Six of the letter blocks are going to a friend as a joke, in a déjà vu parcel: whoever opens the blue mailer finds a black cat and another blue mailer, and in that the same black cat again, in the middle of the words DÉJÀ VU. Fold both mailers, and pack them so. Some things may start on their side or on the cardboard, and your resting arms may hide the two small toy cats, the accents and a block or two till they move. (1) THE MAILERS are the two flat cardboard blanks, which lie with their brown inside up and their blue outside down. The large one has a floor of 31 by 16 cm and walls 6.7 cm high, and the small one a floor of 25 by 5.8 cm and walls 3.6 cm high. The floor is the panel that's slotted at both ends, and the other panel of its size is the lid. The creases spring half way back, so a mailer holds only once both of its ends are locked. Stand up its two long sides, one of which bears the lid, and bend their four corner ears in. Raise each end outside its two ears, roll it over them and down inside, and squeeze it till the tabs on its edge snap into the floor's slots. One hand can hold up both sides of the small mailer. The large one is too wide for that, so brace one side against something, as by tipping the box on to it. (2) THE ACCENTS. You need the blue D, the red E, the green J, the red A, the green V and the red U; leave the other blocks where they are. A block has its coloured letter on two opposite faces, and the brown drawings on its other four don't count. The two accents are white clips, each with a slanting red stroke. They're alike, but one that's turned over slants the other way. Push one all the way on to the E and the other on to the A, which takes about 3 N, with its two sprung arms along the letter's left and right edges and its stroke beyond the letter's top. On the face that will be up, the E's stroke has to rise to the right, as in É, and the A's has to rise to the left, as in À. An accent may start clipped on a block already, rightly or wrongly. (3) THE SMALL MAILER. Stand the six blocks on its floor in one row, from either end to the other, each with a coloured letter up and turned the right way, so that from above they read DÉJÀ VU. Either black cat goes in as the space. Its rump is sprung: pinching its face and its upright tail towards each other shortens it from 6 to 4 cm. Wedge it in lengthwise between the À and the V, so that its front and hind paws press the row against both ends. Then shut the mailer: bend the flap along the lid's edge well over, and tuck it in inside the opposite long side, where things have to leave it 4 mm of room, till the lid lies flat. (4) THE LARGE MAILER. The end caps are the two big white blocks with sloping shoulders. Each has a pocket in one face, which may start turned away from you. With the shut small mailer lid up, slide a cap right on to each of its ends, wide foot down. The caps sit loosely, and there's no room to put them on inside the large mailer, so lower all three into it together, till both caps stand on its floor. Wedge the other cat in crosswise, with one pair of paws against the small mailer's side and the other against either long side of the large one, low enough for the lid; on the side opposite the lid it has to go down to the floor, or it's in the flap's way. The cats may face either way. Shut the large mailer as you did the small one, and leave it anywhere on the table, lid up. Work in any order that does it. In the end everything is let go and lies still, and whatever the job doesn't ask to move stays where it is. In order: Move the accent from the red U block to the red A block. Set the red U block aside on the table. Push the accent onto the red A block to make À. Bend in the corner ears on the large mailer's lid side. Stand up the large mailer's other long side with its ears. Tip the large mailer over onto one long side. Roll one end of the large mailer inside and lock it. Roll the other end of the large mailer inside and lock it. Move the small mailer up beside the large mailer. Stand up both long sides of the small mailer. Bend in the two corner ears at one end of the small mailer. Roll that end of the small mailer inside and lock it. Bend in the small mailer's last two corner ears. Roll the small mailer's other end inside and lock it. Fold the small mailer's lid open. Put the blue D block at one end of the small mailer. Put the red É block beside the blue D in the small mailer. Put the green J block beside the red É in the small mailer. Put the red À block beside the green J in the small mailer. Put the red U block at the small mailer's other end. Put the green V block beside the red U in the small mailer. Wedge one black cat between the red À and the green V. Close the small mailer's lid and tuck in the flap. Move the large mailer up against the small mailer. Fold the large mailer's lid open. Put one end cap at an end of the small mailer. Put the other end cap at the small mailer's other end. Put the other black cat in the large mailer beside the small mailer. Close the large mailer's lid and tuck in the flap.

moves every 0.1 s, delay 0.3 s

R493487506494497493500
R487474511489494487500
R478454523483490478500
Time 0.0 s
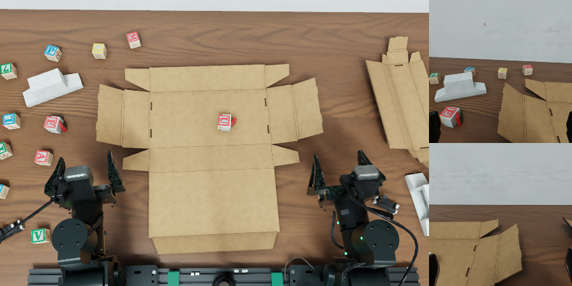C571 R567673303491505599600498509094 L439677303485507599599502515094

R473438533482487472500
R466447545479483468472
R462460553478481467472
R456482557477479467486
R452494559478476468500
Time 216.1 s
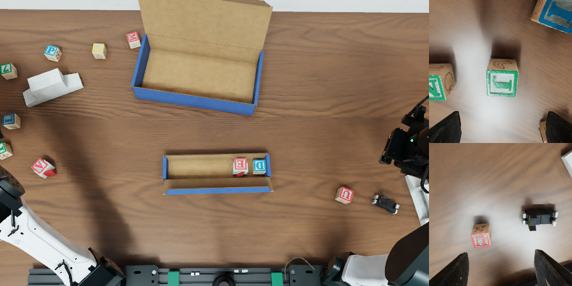C571 R603689300500600500590500456049 L371708318499600499589501546064

L496496502
L496496502
L496496502
L496496502
L496496503
L497496503
L499497503
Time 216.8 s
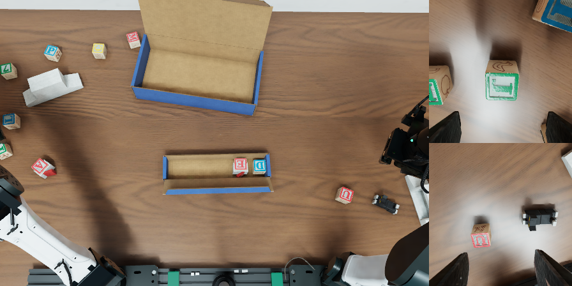C571 R603689300500600500590500456049 L371709318500600499589500546064

hold
hold
hold
hold
hold
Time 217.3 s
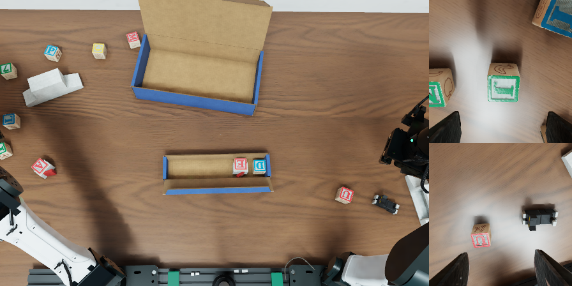C571 R603689300500600500590500456049 L370708319500600501589500546064

L503507500499503500500
L507513500499506500500
L507521499499505499500
L509527495497502498500
L508526495497501498500
L507527496497500498500
L506525495497500497500
L505522495497500498500
L505517496497500498500
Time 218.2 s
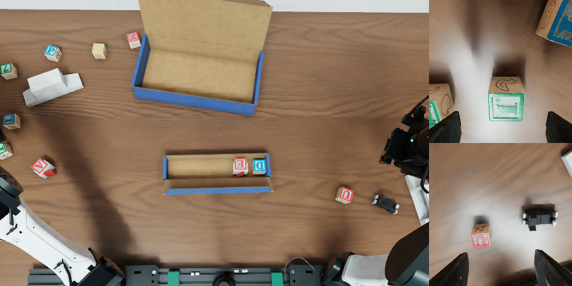C571 R603689300500600500590500456049 L369714320498600503590501544064

L506514496
L506511496
L506509496
L506508496
L505507496
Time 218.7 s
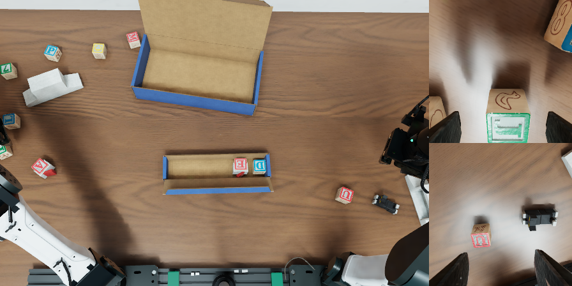C571 R603689300500600500590500456049 L369718320499600502590500544064

L506508496
L505507496
L504505497
L502503499
L501501499
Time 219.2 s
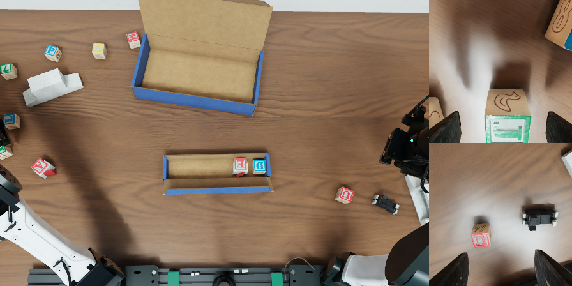C571 R603689300500600500590500456049 L370720320499600501590500544064

hold
hold
L501500500500500500460
L501501500500500500460
L500500501500500500476
L500500500500500501489
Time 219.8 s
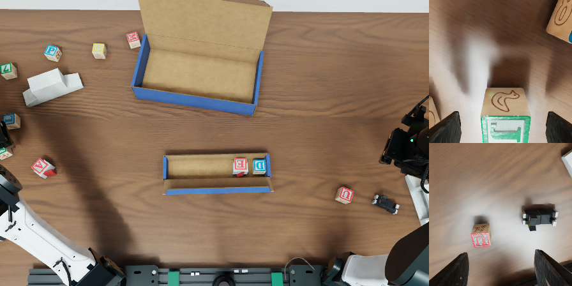C571 R603689300500600500590500456049 L370720319500600501590500544053

L494478506503500503490
L490456511506500506490
L497448516507503506490
L504444520506506506490
L527455524504513504490
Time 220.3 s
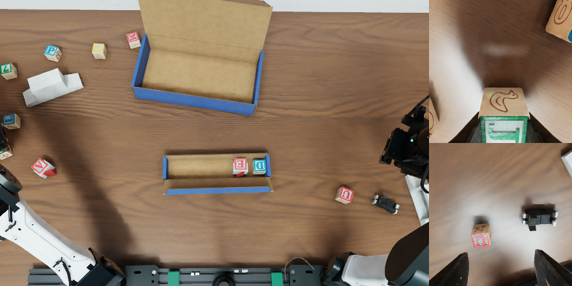C571 R603689300500600500590500456049 L370719319501600500590499543030

L542465529503519503490
L557470534503525502490
L565475534502528502490
L568476531503529502490
L569475528503529502490
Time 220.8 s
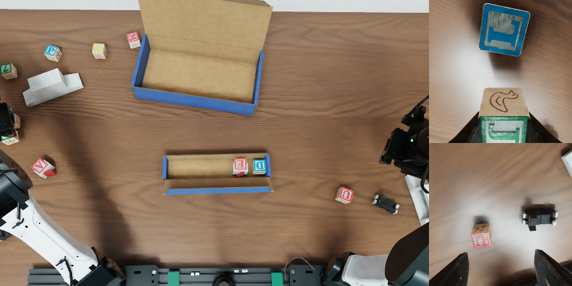C571 R603689300500600500590500456049 L383711329500600501596499527030

L569474523504529502490
L570474520505529502490
L572474513504529502490
L573475510504529502490
L573475505505530502490
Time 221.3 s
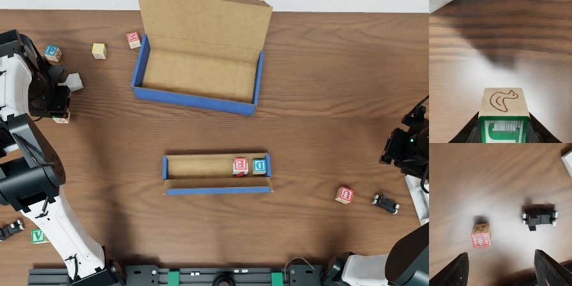C571 R603689300500600500590500456049 L415710340502600499599498487030

L573475501505530501490
L572475495505530501490
L571476492505530501490
L571476486505530500490
L570477482505531500490
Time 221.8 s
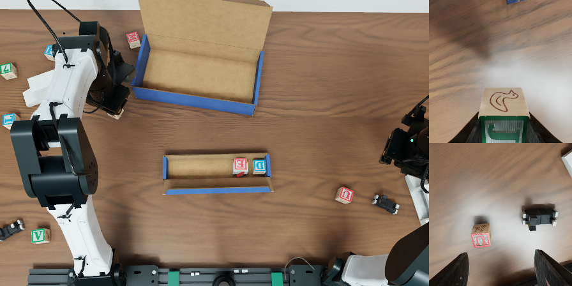C571 R603689300500600500590500456049 L446708341502600498587498451030

L568477476505531500490
L567477472505531499490
L564476467506532499490
L562477463506532498490
L558477459505532498490
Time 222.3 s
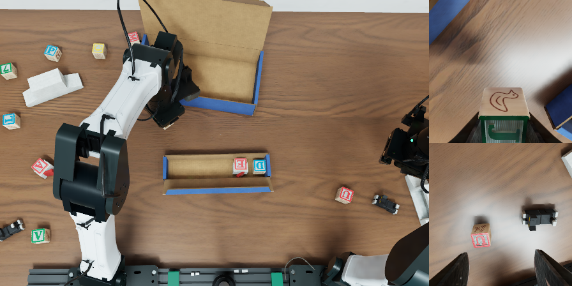C571 R603689300500600500590500456049 L480705331501600497555497417030

L556478457505532498490
L546479460505527498490
L537480464504523497490
L519492478503514498490
L506504489501508500490
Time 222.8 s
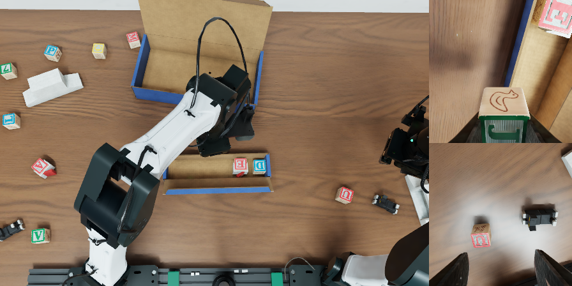C571 R603689300500600500590500456049 L506703311500600498514498401030

L500507498501503499490
L500505503503502498490
L500501503502501499490
L499497501
L499495502
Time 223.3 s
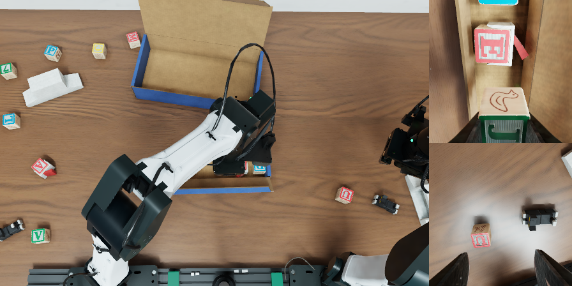C571 R603689300500600500590500456049 L511706305500600498503498400030

L499495502
L499495502
L499495502
L500495502
L500495502
L501495502
L501495502
L501495502
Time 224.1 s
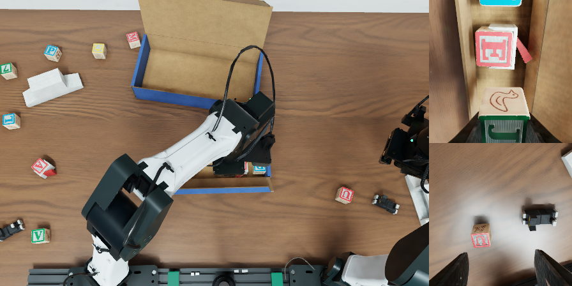C571 R603689300500600500590500456049 L511707306500600499502499400030

L501495502
L501495502
L497500504
L492505505
L493511503
L493517501
L493520497
L494522497
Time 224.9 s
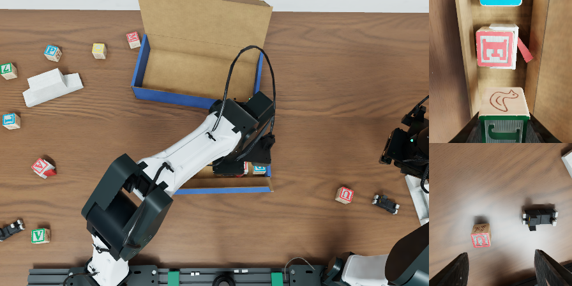C571 R603689300500600500590500456049 L511708307501600500501500400030

L494523496
L494524497498499502490
L494524496497499502490
L494523496497499503490
L503518497498499502490
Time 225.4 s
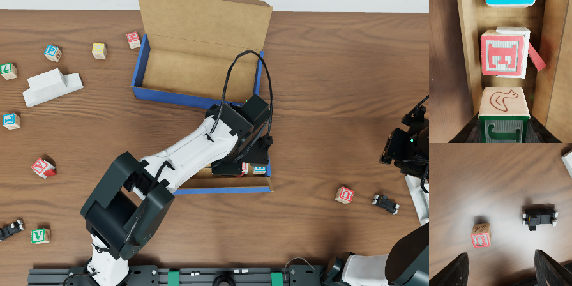C571 R603689300500600500590500456049 L511712307503600502501502400030

L512514498499500501490
L514513499
L517510501
L514512498498499501490
L509516494497498502490
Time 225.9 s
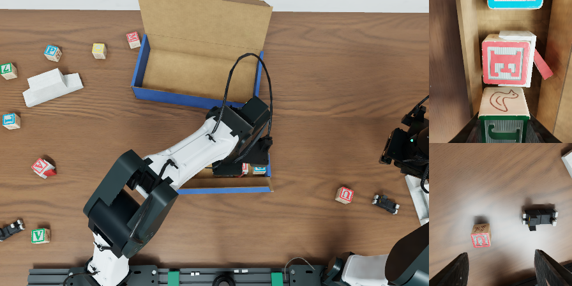C571 R603689300500600500590500456049 L512714308503600503500503400030

L504519493496498503490
L502519494496499503490
L501516495497499502490
L502513496498499502490
L502511497
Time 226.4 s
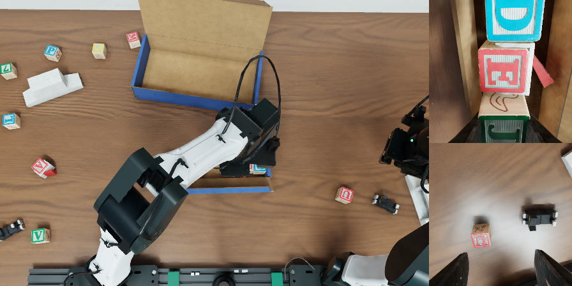C571 R603689300500600500590500456049 L515716308502600502500502400030

L502511497
L502511497
L502511497
L502509497
L501505499
L501502500
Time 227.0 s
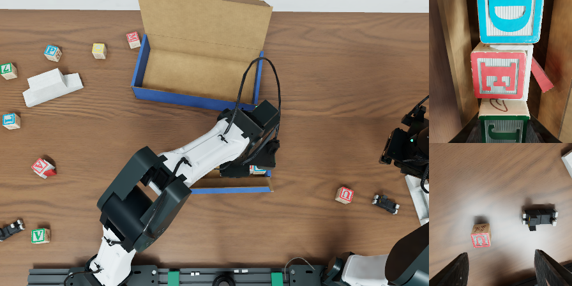C571 R603689300500600500590500456049 L515718307501600501500501400030

hold
hold
hold
L500501500500500500514
L500501500500500500509
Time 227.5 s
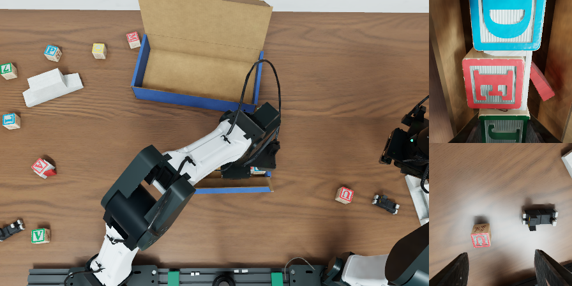C571 R603689300500600500590500456049 L516719307501600500501500400030

L505479505502500497500
L510458511505500494500
L512435512506500493500
L509419509506500493500
L505417505506500493500
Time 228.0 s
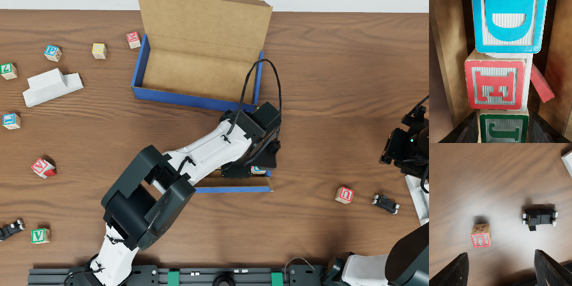C571 R603689300500600500590500456049 L517717308501600501501501400039

L502423502505500494500
L483450496501492498531
L467473494498483500531
L448485493497470500515
L432491493497460500500
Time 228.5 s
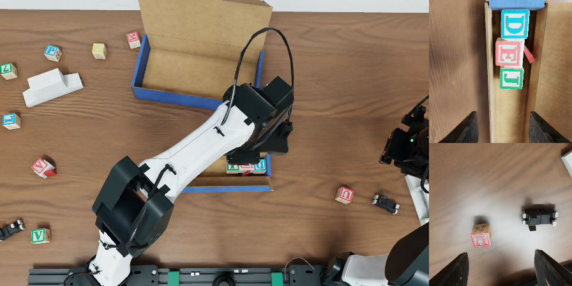C571 R603689300500600500590500456049 L518693309504600503502503400055

L424492494499453499500
L424492495500450498500
L424494496501450497500
L424496496501450498500
L424498494501451498500
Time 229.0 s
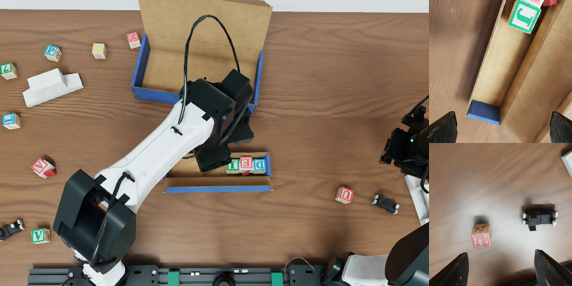C571 R603689300500600500590500456049 L493691308500600501547501412069

L425498494502451498500
L425499493502452498500
L426499493502452498500
L426503492500452498500
L427506492499452498500
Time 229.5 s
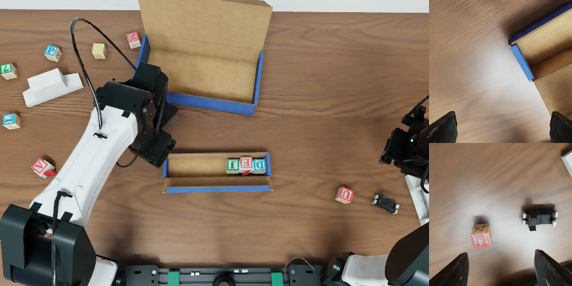C571 R603689300500600500590500456049 L465691309499600502589501455069

L427503495500452498500
L428501498502452498500
L427501500502452498500
L426498502504451499500
L431498501504454499500
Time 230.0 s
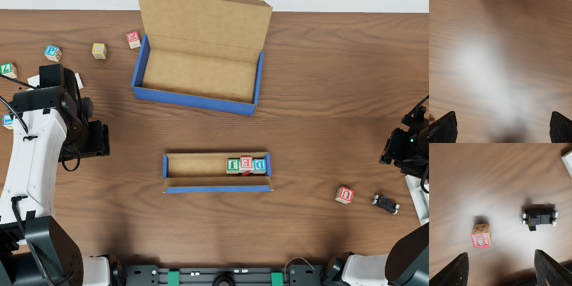C571 R603689300500600500590500456049 L429693308498600500596502527069

L436499501504457499500
L456510497501468497500
L473521492499478496500
L492530493498489496500
L502535495499497496500
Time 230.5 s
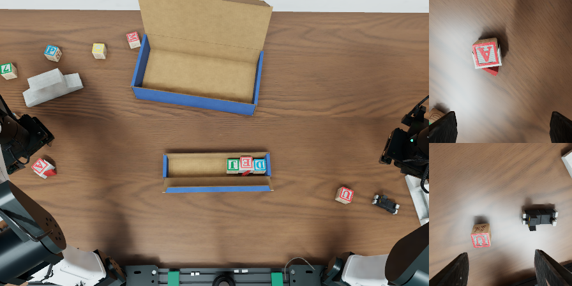C571 R603689300500600500590500456049 L401695309497600501564502577069

L506531495499499496500
L504524497500500497500
L503512497
L504506495
L505505494
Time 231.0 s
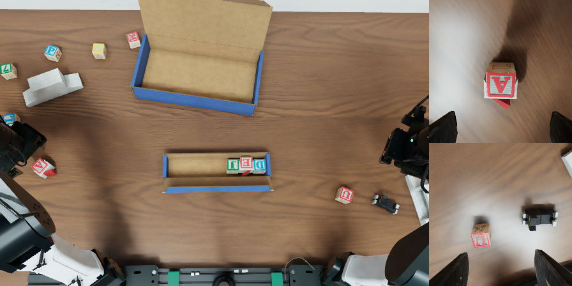C571 R603689300500600500590500456049 L397706310497600501558501581069

L505504494
L505505494
L505504494
L504503495
L501501497
hold
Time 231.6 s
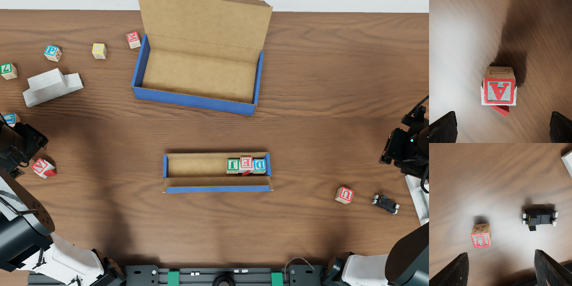C571 R603689300500600500590500456049 L398708309498600501558500581069

hold
hold
hold
hold
L501505497499503500500
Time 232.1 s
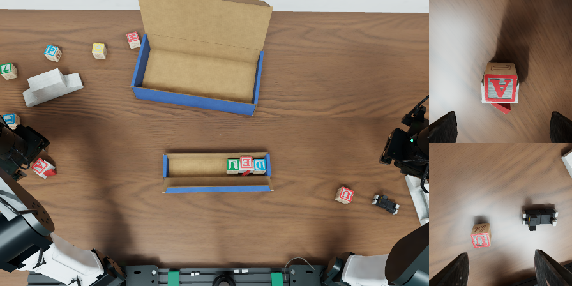C571 R603689300500600500590500456049 L398708309500600501557500582069

L501512493499505500500
L501518494499503500500
L500520496
L500519499
L500521499
L500519499
L499517500
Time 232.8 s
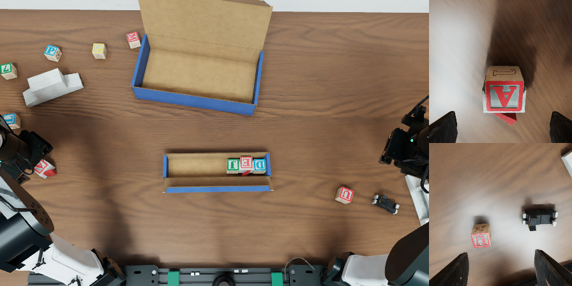C571 R603689300500600500590500456049 L398714308499600502560499580069

L498512501499500500500
L498510501
L500507500
L500506499
L500506499
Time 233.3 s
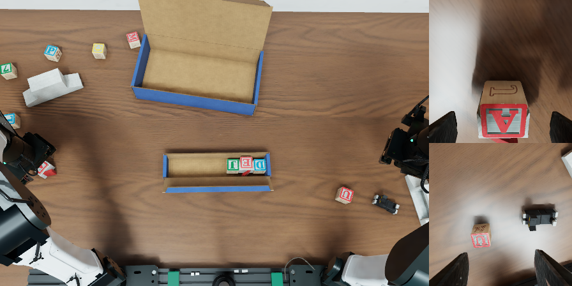C571 R603689300500600500590500456049 L398718308499600502560499580069

L500506499
L500505499
L501505498
L500504499
L500502499
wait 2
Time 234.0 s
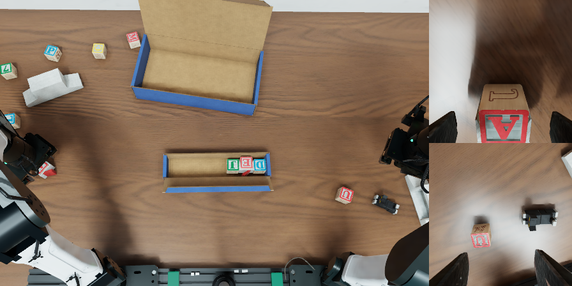C571 R603689300500600500590500456049 L398720308499600501560499580069

hold
L500500500500500500460
L500500500500500500460
L500500500500500500476
L500500500500500500490
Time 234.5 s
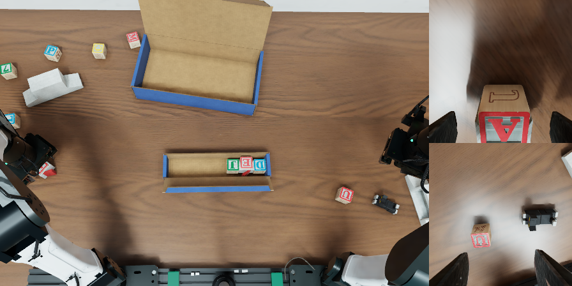C571 R603689300500600500590500456049 L398720308500600501560500580049

L499484509503501502491
L498468518506502504491
L512466526506505504490
L524465534506508504490
L546467541506512503490
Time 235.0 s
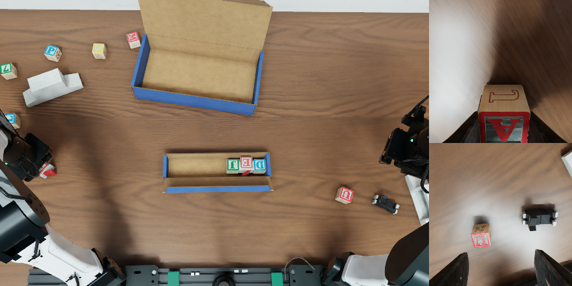C571 R603689300500600500590500456049 L398720308500600500560500580035

L557469546506513503490
L567469545506514502490
L571468541506515502490
L574470533506515502490
L576471527505514501490
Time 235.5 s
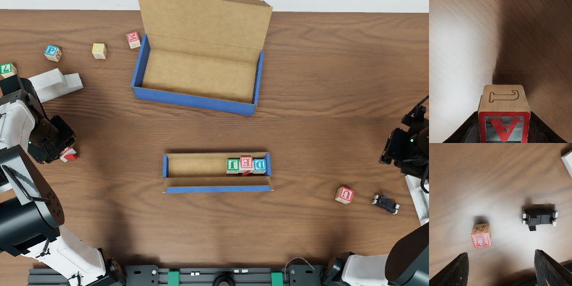C571 R603689300500600500590500456049 L418714321500600501575499566035

L578472519504514501490
L579474514505514501490
L579477505504514500490
L579478498503514500490
L578477492504514500490
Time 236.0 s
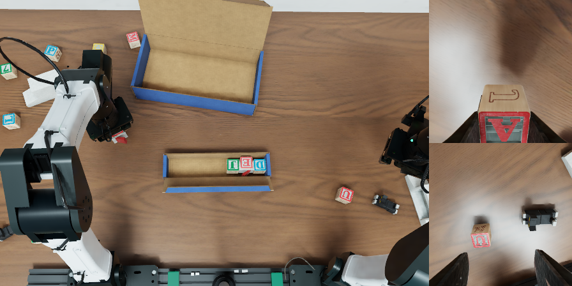C571 R603689300500600500590500456049 L452709328501600501590498543035

L579478488504514500490
L576479479503514500490
L574479474504514500490
L563482474503512500490
L554483475503511500490
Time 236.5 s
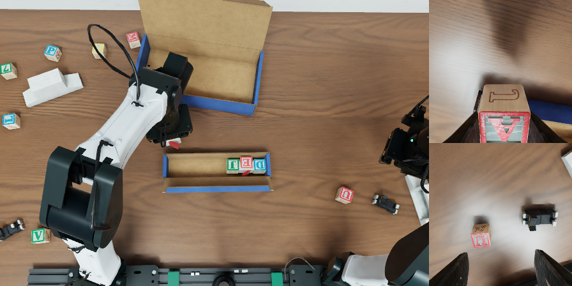C571 R603689300500600500590500456049 L487703320502600501599498517035

L530496483501506501490
L511509487499502503490
L501514495499500503490
L499515498
L500509501
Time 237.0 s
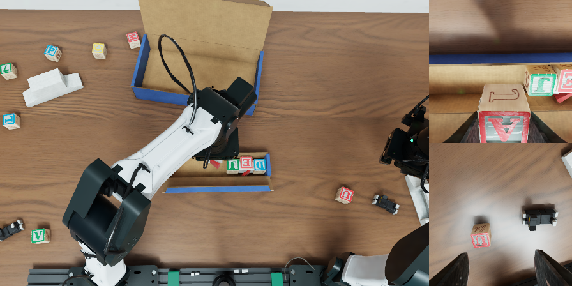C571 R603689300500600500590500456049 L506701309503600501600498499035

L499504501
hold
hold
hold
L498501499502498501490
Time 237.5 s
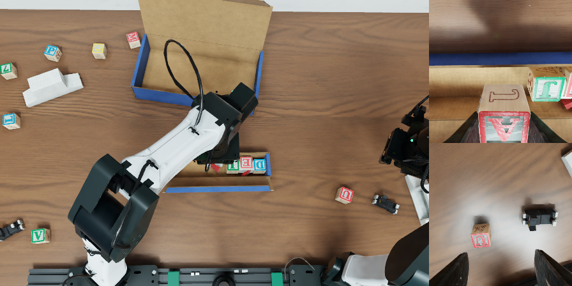C571 R603689300500600500590500456049 L506705308501600499600499499035

L497503497502498501490
L498506496
L500506498
L501504500
L500504500
L500504500
L500506499
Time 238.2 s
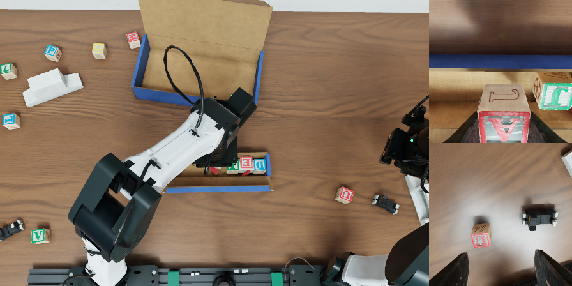C571 R603689300500600500590500456049 L505709308500600500600500501035

L500508499
L500510499
L499512499499500502490
L499514498
L499514499
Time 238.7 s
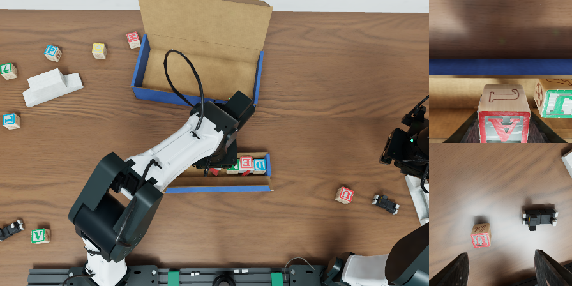C571 R603689300500600500590500456049 L505712308501600501600499501035

L499512500
L500508499
L501506499501500500490
L501504498
L501503497
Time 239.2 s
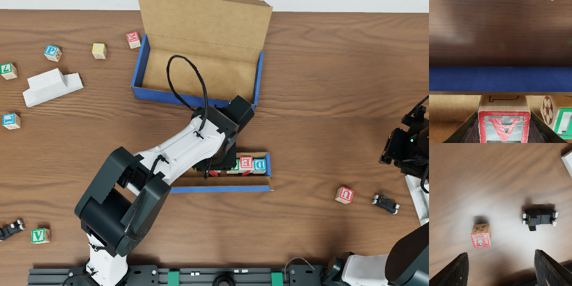C571 R603689300500600500590500456049 L505717308500600500600500501035

L501501498
L502500499
hold
hold
hold
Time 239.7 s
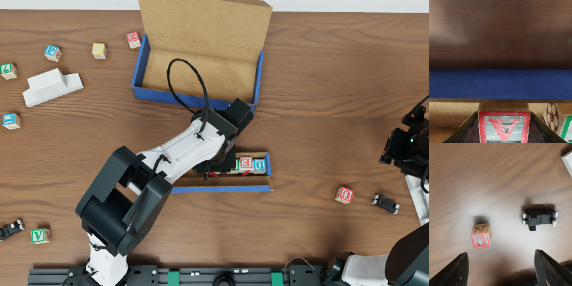C571 R603689300500600500590500456049 L505719307501600500600499501035

hold
hold
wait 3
R493503496499489501514 L498498501500500500514
R486505492499477501514 L497498502501499499510
R483510489499464501507 L502478508504499497505
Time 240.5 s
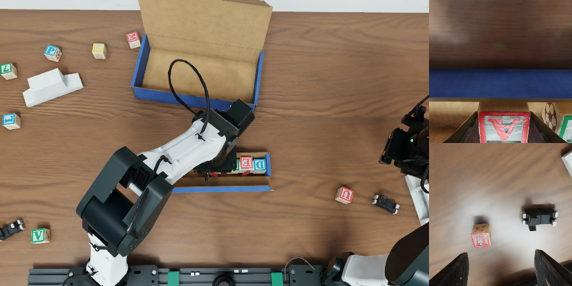C571 R603689300500600500590500456049 L505719307500600501600500501035

R481510490500455500500 L507458514506499495500
R482509491502450500500 L506445516507499494520
R482510491501448500500 L506437518508498493520
R483511490501447500500 L486453513505494496510
R482512490501446500500 L468473509501490499500
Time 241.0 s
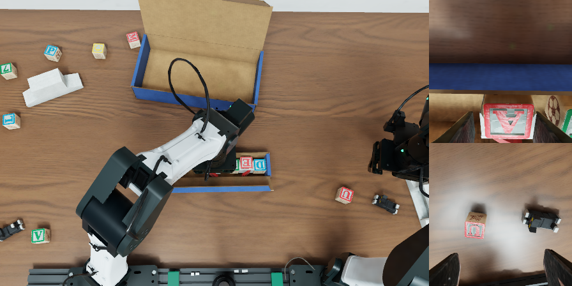C571 R598694297499600498600501493063 L505715307500600500600500501054

R483512488501446500500 L446484514500483500500
R483512488502446500500 L432489518500478499500
R484512487501446500500 L423489516501475499500
R484513486501446500500 L421487514502474499500
R486511488501452500500 L422488506503474498500
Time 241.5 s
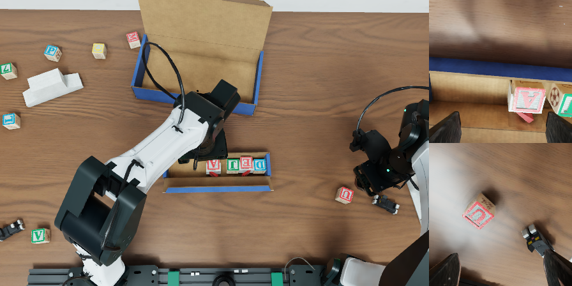C571 R592699293499600498584502554063 L492706313500600501599500517064

R487510489501457500500 L422489501503474498500
R490514491499471501500 L422489492503473499500
R492519491498482501500 L424489489504473499500
R494519493498492501500 L426490480504472499500
R495517495498496501500 L427491474504472499500
